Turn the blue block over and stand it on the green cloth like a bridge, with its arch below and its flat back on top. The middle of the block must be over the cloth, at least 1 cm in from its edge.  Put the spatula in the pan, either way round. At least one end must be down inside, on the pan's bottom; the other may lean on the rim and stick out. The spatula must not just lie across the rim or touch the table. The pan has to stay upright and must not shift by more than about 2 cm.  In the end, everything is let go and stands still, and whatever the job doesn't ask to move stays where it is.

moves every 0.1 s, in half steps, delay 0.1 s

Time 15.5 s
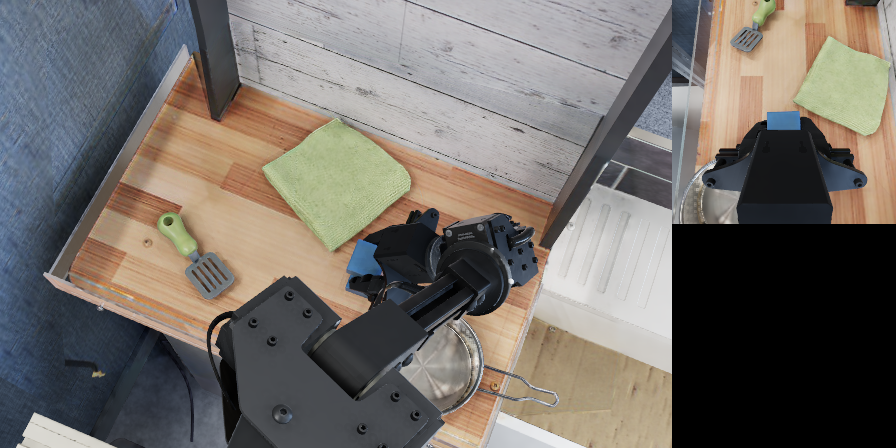C569 R508687312448583521460498409030

R495476512492494467490
R491474521494492464490
R486480527494492462490
R484484529492492461490
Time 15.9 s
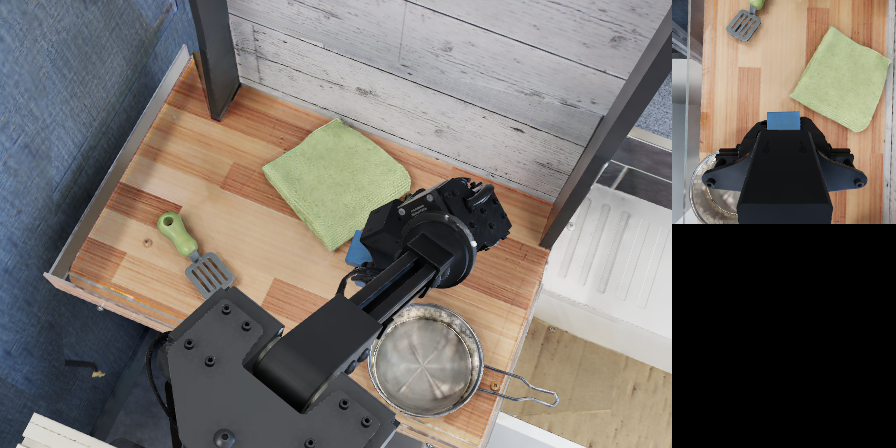C569 R508683315470595513463501407030

R482488531494490464490
R482490533494488464490
R482492533494490462490
R482492537496490462490
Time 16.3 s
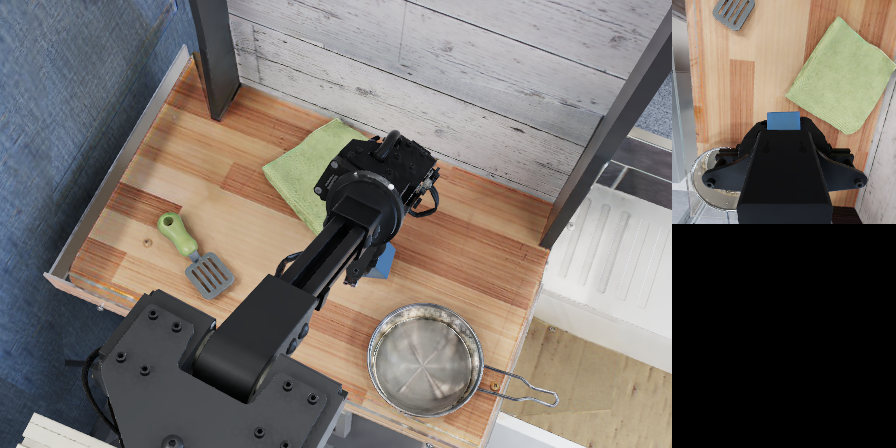C569 R506683318496600502468500405030

R482494537494488464490
R481498539494488464490
R482500537496490466490
R480504533494490466490
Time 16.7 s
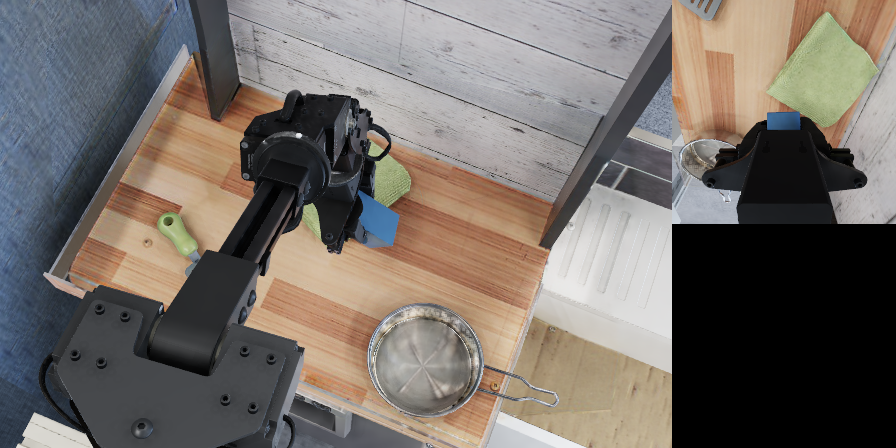C569 R505681325524597499475505403030

R480508533492490465490
R480510533490490465490
R480512531492490465490
R480512529492490465490
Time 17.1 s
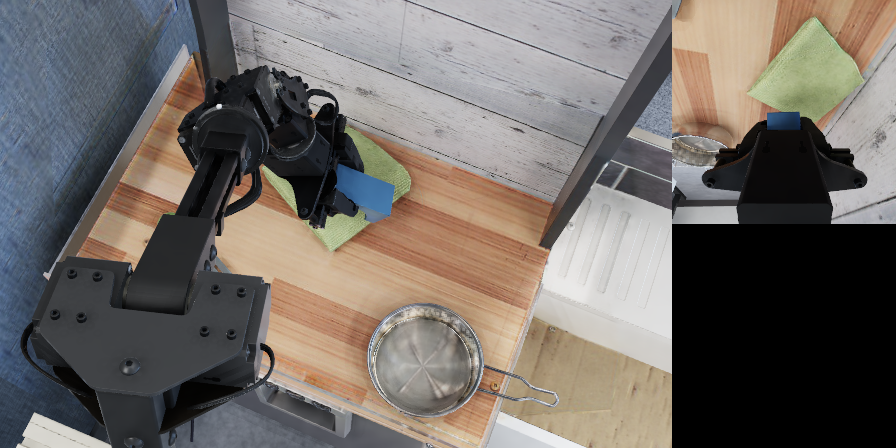C569 R503683331548587496482505402030

R482514527490490465490
R482516527492492463490
R483520523492492465490
R485518521494492472490
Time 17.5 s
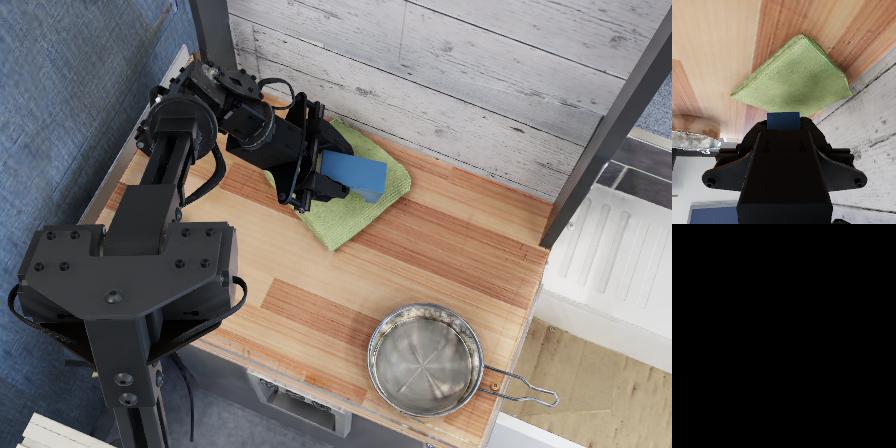C569 R502685335570571493488503401030

R489514515495494480490
R491512511497496486490
R494512508499498488490
R496514506499496488490
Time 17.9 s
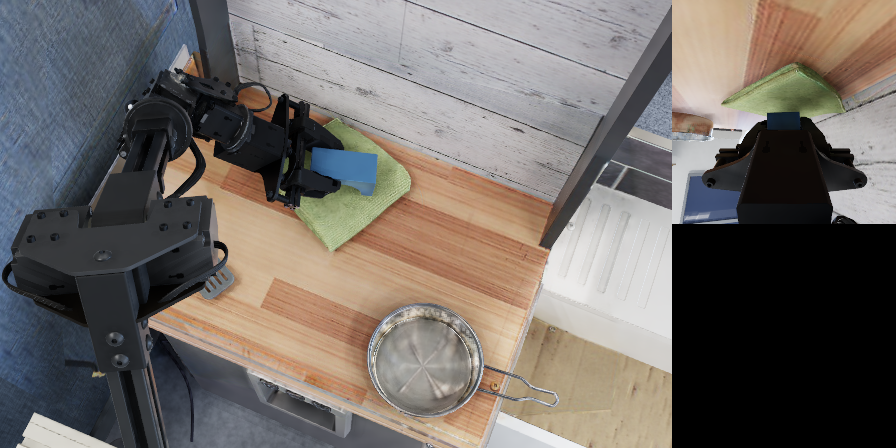C569 R501688337578562493491500400030

R495514508499496488490
R495512508499498492490
R496506506
R498500504
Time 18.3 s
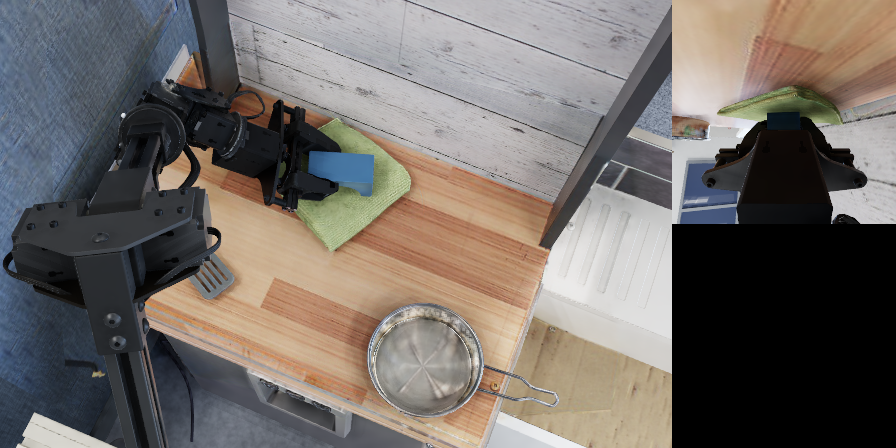C569 R500691337581558493493498400030

R498498504
R498498504
R498498504
hold
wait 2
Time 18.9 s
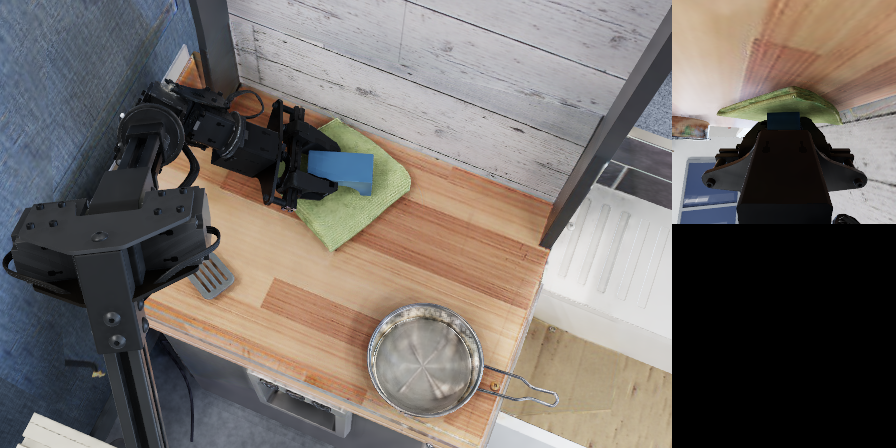C569 R500691338582557493493499400030

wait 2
R500500500502500500514
R500500502502500498509
R500500498500500500506
hold
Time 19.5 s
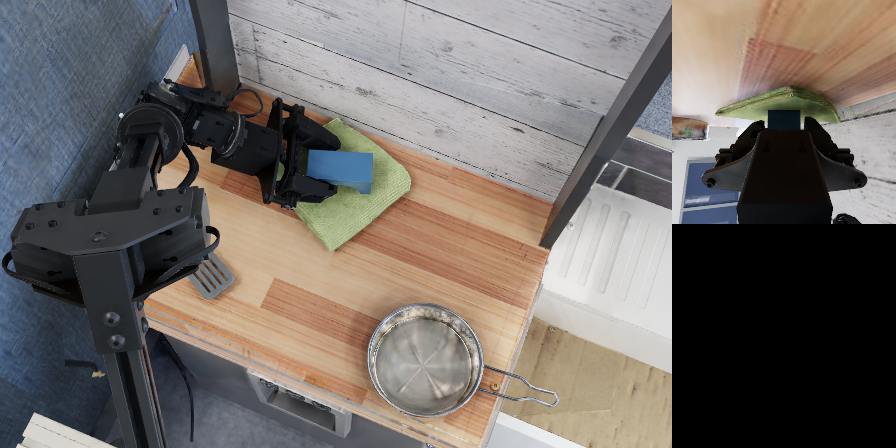C569 R500690338582557494492500400039

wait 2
R498482498503506508506
R496462498507512514506
R494450496511520521500
R490440495514524525500
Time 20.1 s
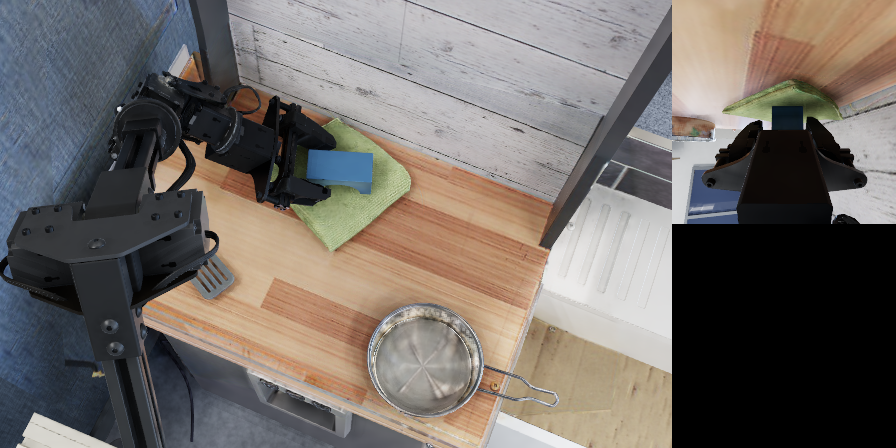C569 R498687337576564490485501401044

R484440495516522525500
R481444491516522525500
R469454484516524525500
R461462481516522525500
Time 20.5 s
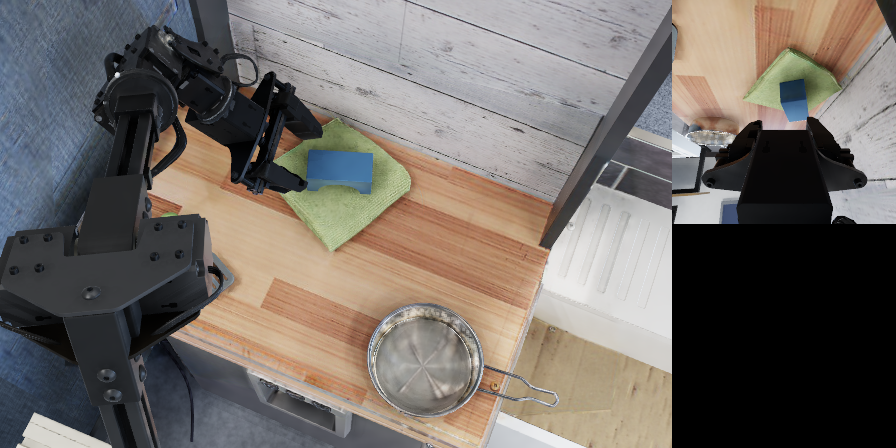C569 R493677335561578485468507405044

R455476479514522525500
R452484475514524525500
R452498473512524525500
R448508471512520525500
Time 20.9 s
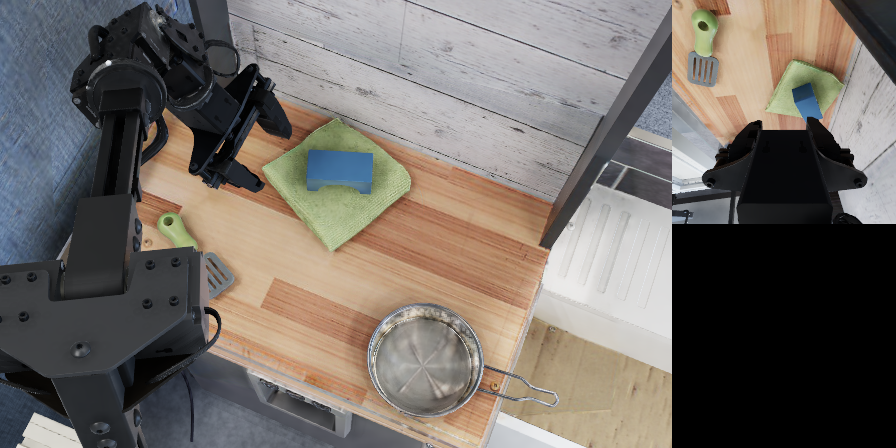C569 R484673331543589485449510414044

R450516473512520525500
R452522475514522527500
R455528475514522527500
R459534475512520525500
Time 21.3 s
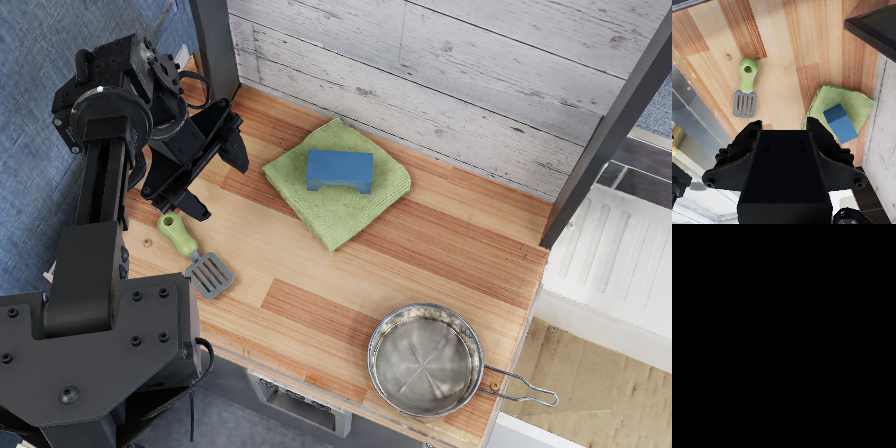C569 R474678327523597489435507424044

R477520483507512514500
R485522485505510512500
R481526491509514517500
R485528487505514514500
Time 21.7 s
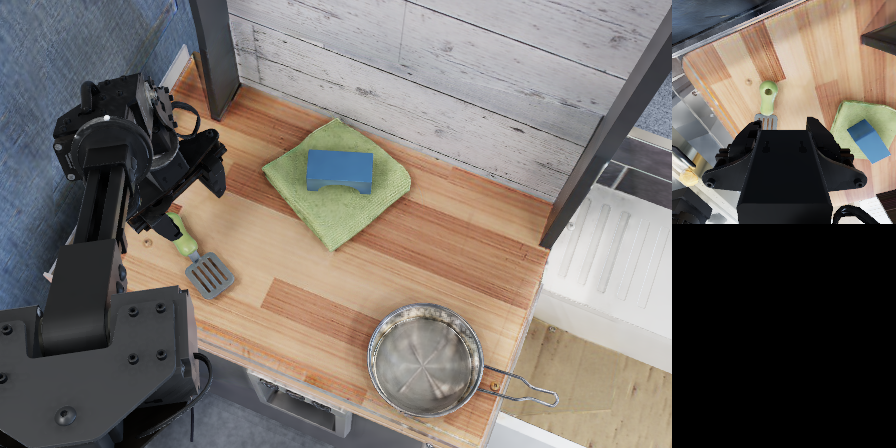C569 R469683324511599494428504431044

R491518489503510508500
R495518492504508506500
R496520494502508506500
R498518494502506506500
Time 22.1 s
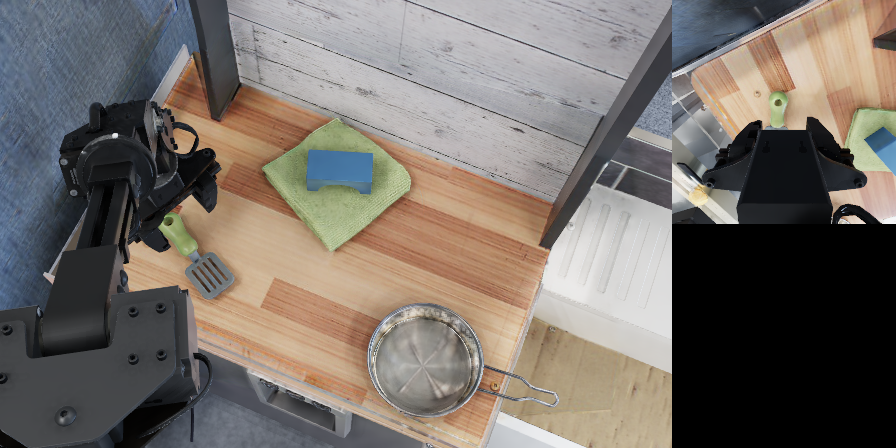C569 R467686324506600497425502434044

R498518496502506506500
R498518494502506506500
R500516494502506506500
R501514492
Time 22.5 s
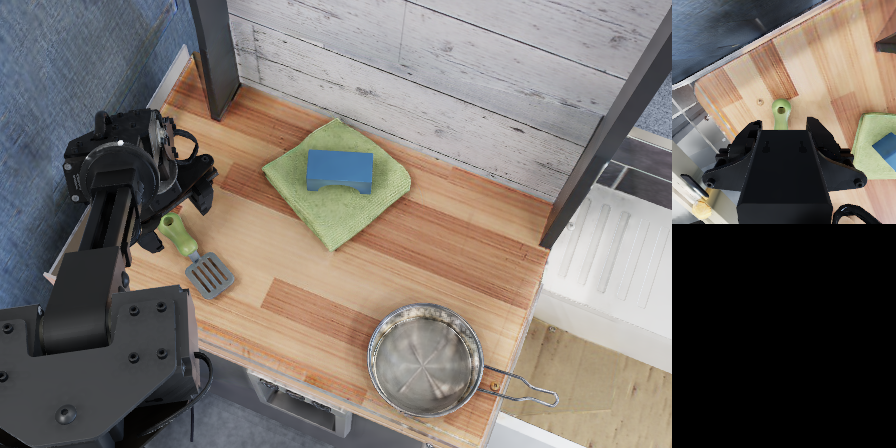C569 R465688324501600500422501437044

R502510494
R504506496
R502506496
R502504496
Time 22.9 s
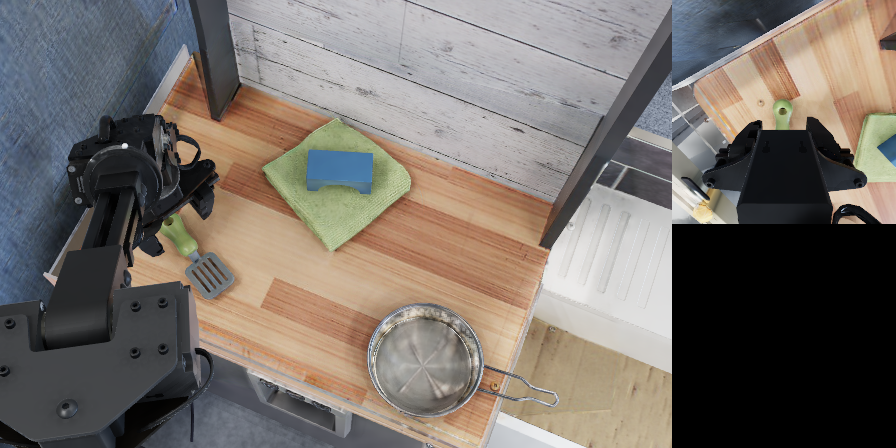C569 R465688324501600500422501437044

R502504496
R502504496
hold
hold
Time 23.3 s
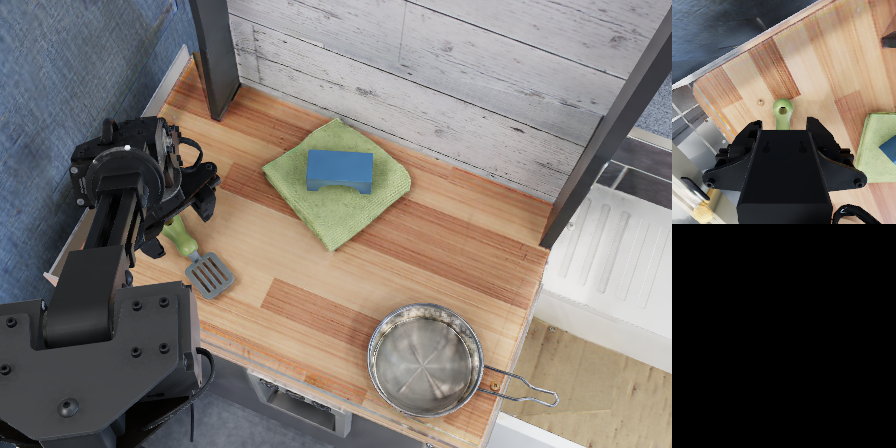C569 R466689323501600500422500438044

hold
R500514498
R498528498
R498532496
R498530496
R496520498
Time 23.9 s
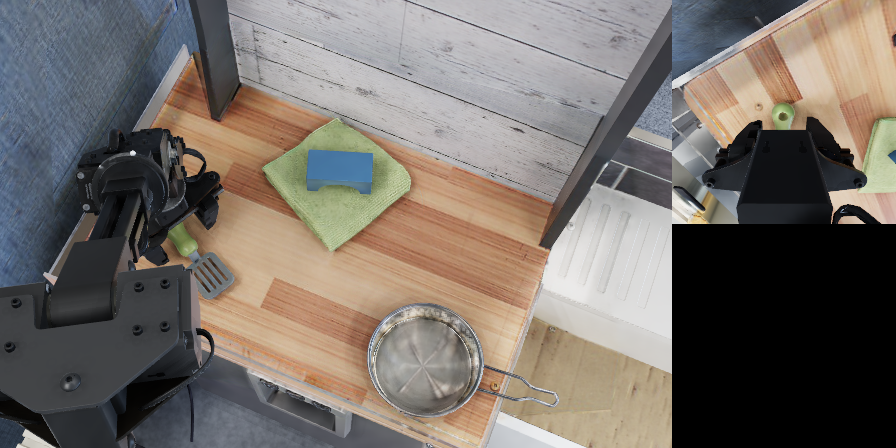C569 R466694323501600500422501438044

R498512498
R498504500500500500460
R498500500500500500460
R498500500500500500471
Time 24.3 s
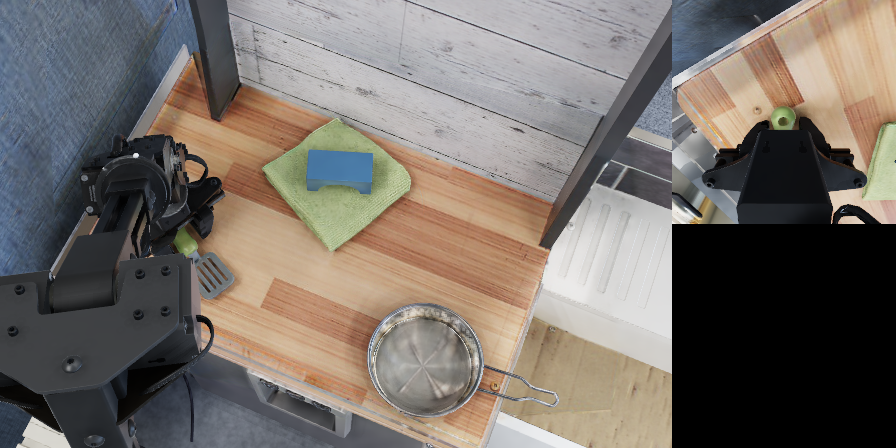C569 R466696323501600500422500438019

R498500500500500500481
R498500500500500500481
R500500500500500500481
R506480496498504500490
R510460493496506498490
R529446484494508496490
R547438481494510496490
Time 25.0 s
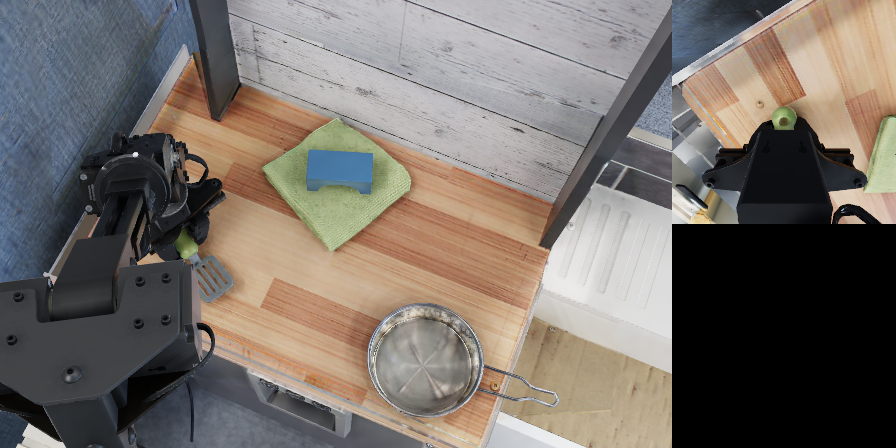C569 R467691321501600496420499439019

R560446476494512496490
R564456474494514496490
R558462474494510494490
R560468472494510494490
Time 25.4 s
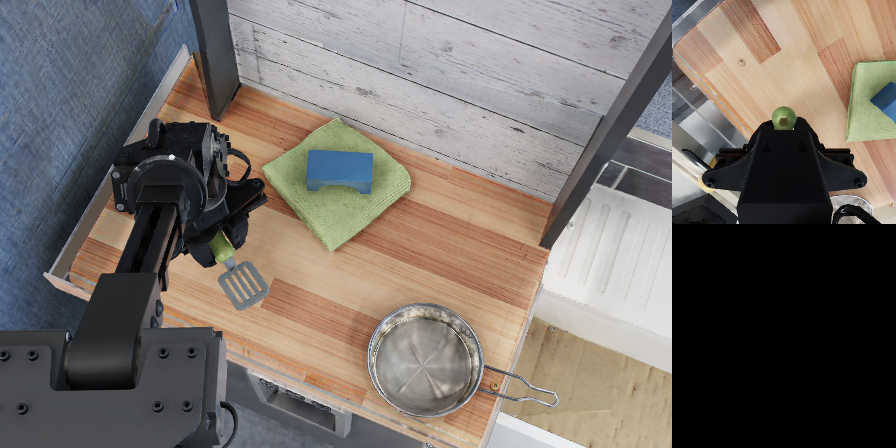C569 R479683316504600491415499447019

R564472470492510495490
R562474470492510495490
R566480468492512495490
R568482466492512495490
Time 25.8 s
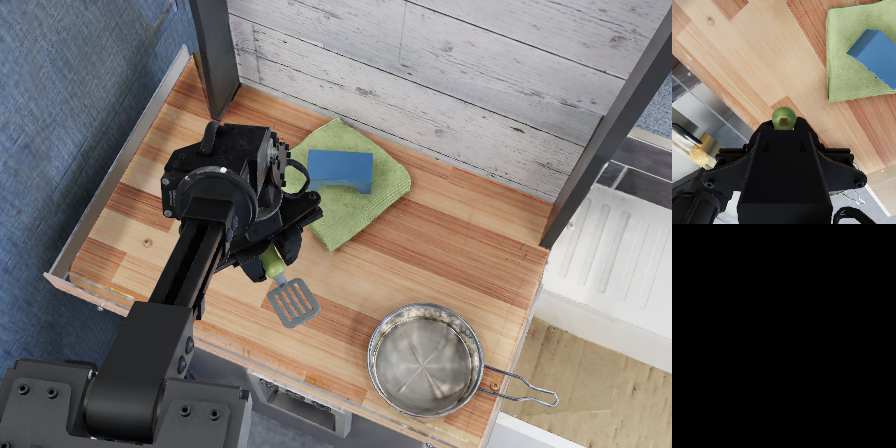C569 R490678311506599486412498453019

R564484466492512495490
R564492466492512494490
R569498462490512493490
R564500464490510495490
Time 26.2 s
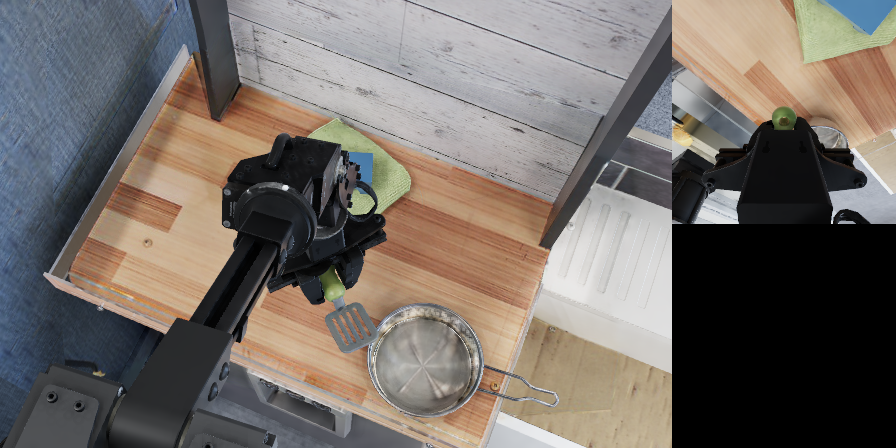C569 R503677305508598481409499459019

R562512466490512495490
R562524466490512495490
R556526470492510497490
R544532477494510498490
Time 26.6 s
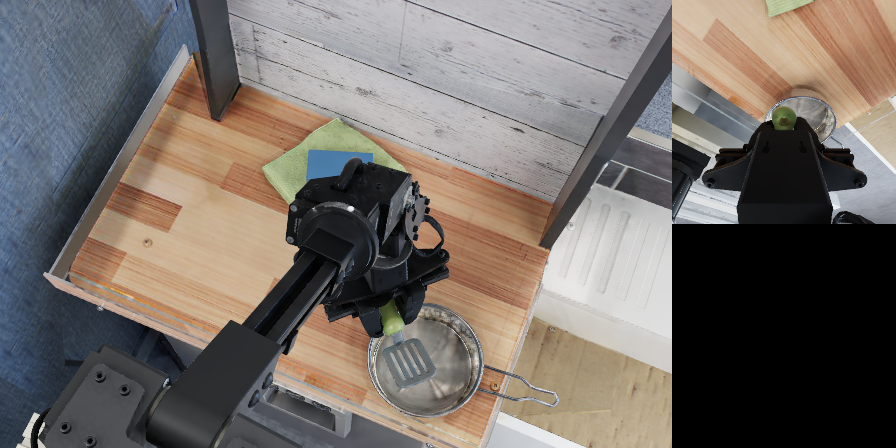C569 R514680298508596474406499466019

R531536484494508496490
R523534489494506496490
R517526491494506498490
R510516493
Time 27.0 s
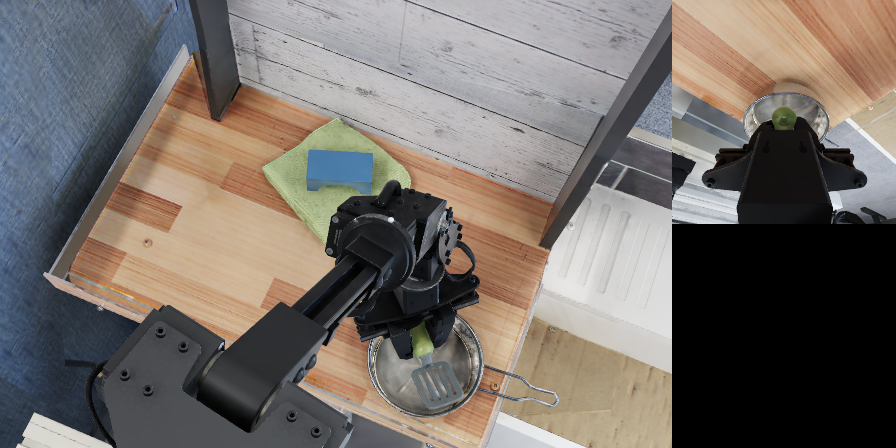C569 R519686295509595470405499470019

R508514497
R506514500
R506514498498502498490
R506514498
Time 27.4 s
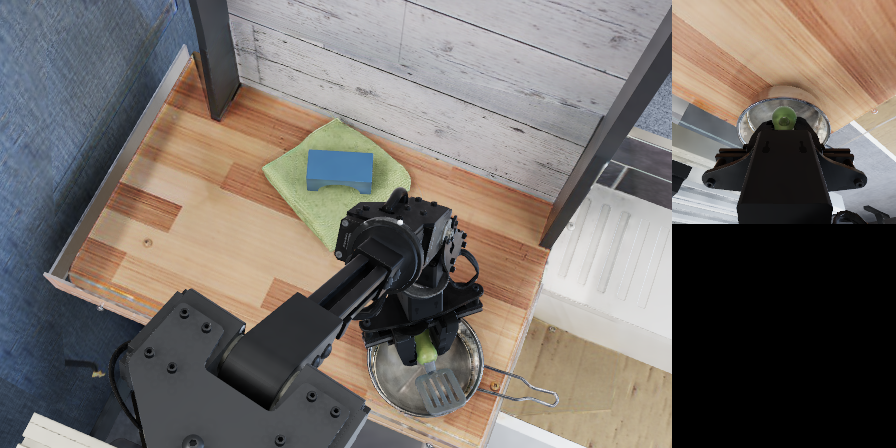C569 R519689295509595470404500471019

R506514498
R504514498498502498490
R504508498
R504504498
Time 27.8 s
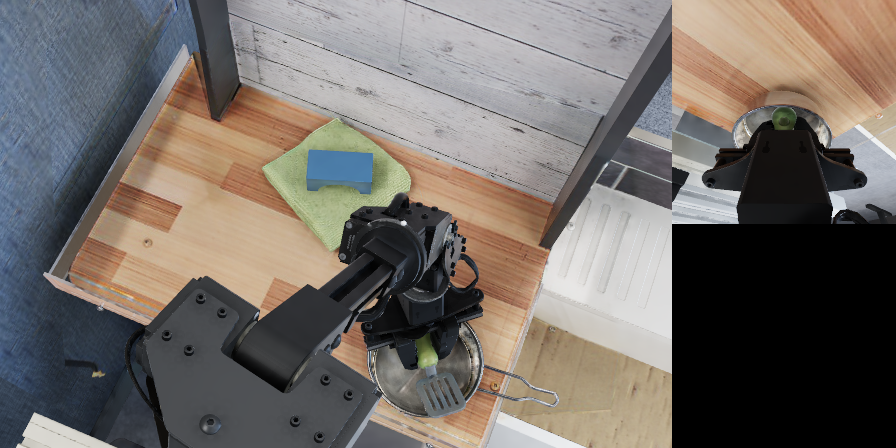C569 R520692295509595469404500472019

R504500500
hold
R504500500
hold
hold
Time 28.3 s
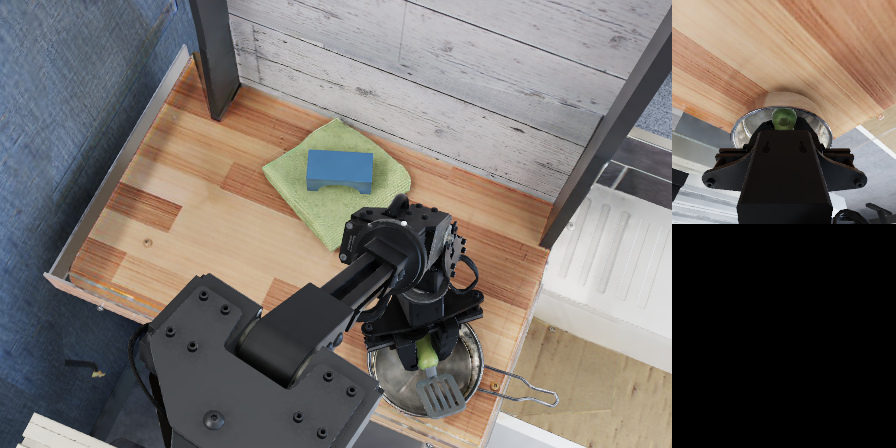C569 R520692295509594468404500472019

hold
R500504498
R500508498
R500506498498502500514
R498502496498502500511
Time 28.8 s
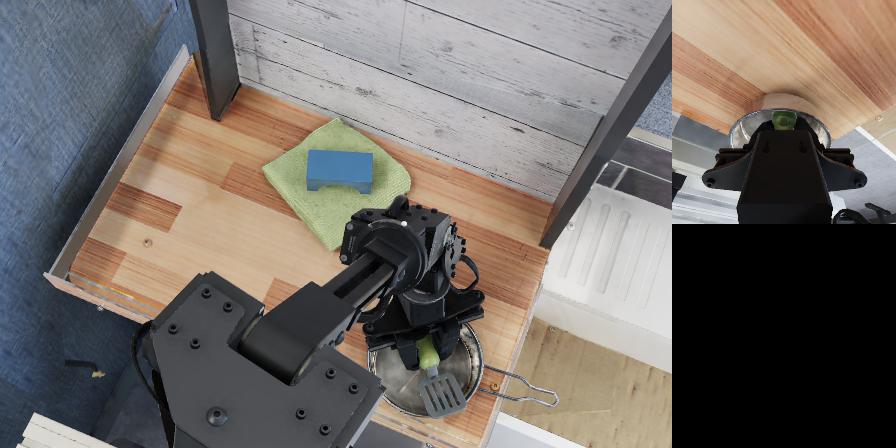C569 R520693295510594469404501472021

R498500498500500500508
hold
hold
hold
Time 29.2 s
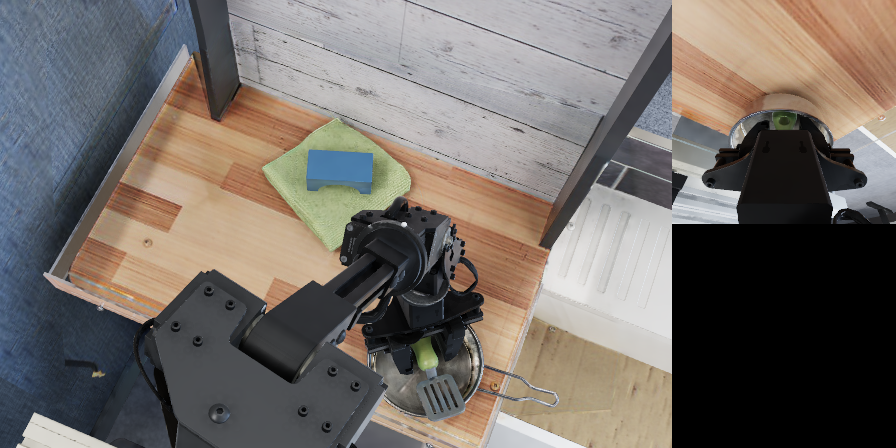C569 R520693295510594468404500472029

R502480500
R502462498
R506444496
R510428497
R519428489
R525430486
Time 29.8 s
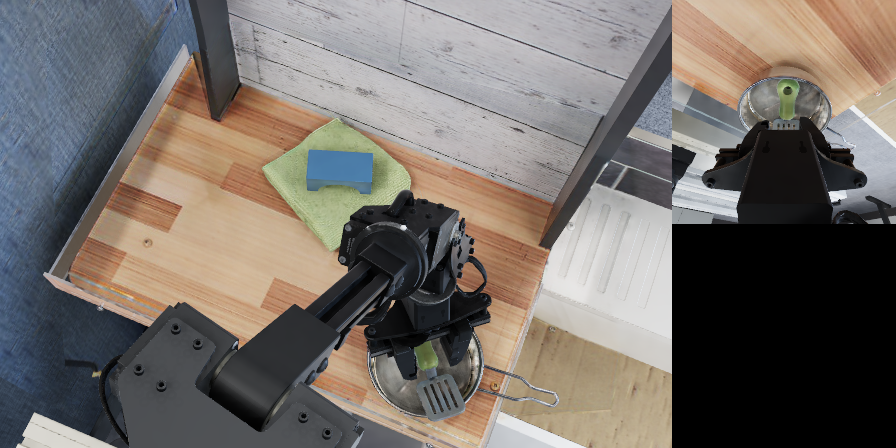C569 R521683291509593465404498471029

R529440488504502498520
R525450490504502498520
R514470495504502500511
R508486503
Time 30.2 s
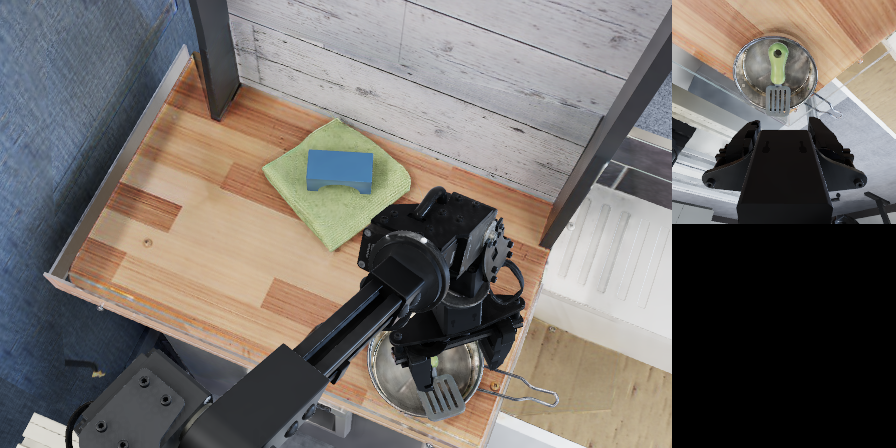C569 R525674288509594466404499472049

R504492504
R502492506
R502492504
R502494506
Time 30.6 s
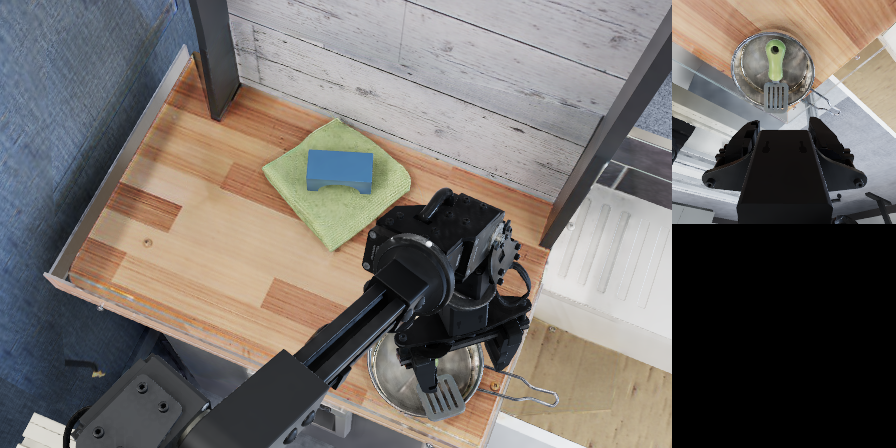C569 R525674288508594466404499473049

R502496504
hold
hold
hold
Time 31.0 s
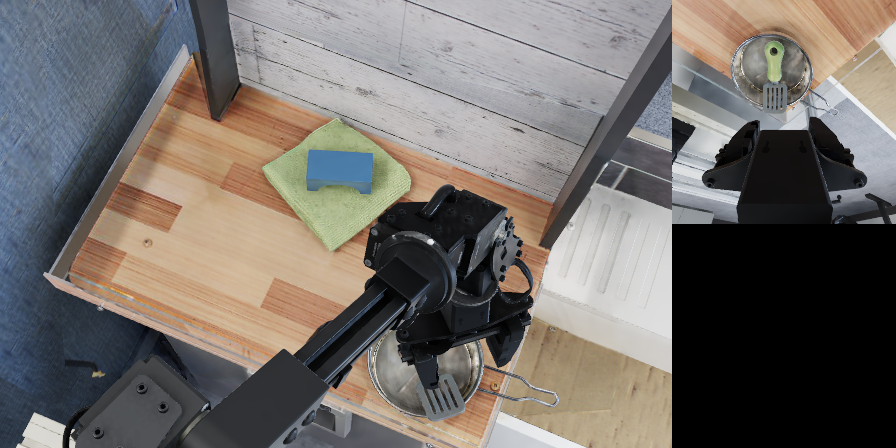C569 R525673288508594467404499473049

hold
hold
hold
hold
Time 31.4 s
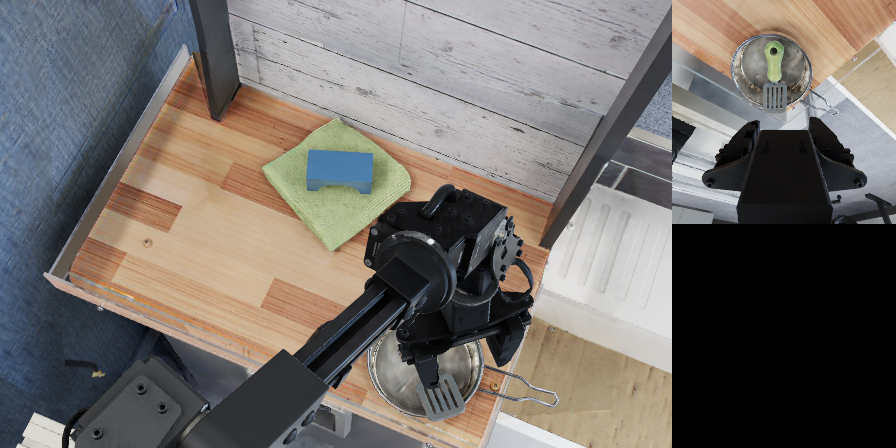C569 R525673288508594467404499473049

hold
hold
hold
hold
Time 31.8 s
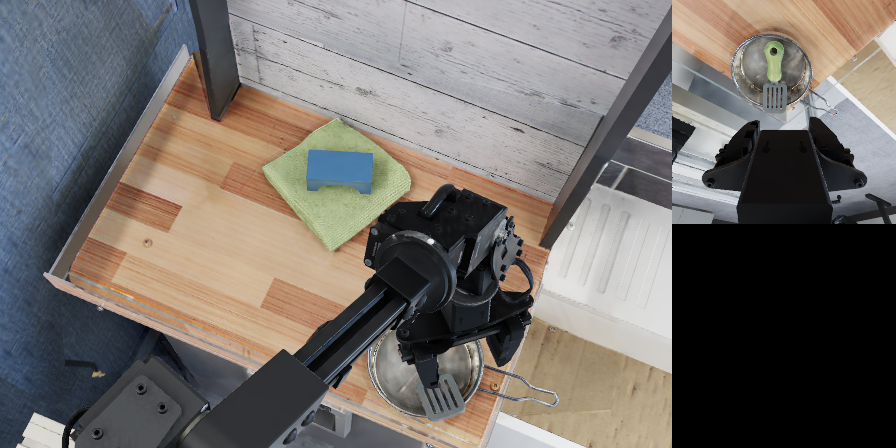C569 R525673288508594467404499473049

hold
hold
hold
hold
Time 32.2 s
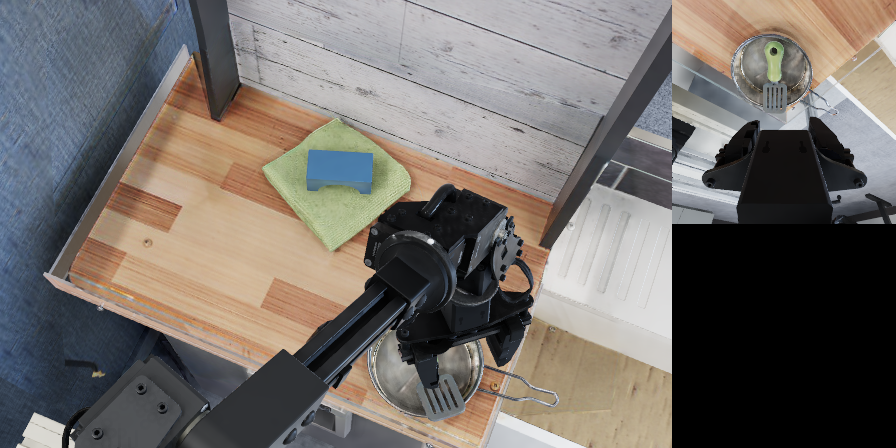C569 R525673289508594467404499473049

done
